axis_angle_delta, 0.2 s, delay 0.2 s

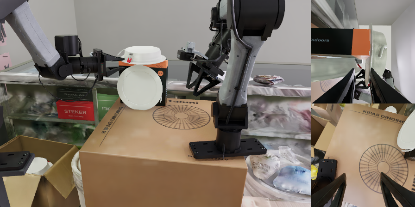R 147 -247 128, -5 55 -83, 100 9 0, 65. L 328 -27 166, 31 -95 -5, 4 -4 100, 29. Camera -573 -47 375, 92 -11 -38, -12 -99 0

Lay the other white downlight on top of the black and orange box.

right position: 0.0 0.0 0.0; rotation: -0.68 -0.72 0.12 0.1; gripper: 6.5
left position: -1.6 4.9 2.1; rotation: -0.56 -0.82 0.14 3.0; gripper: 3.0
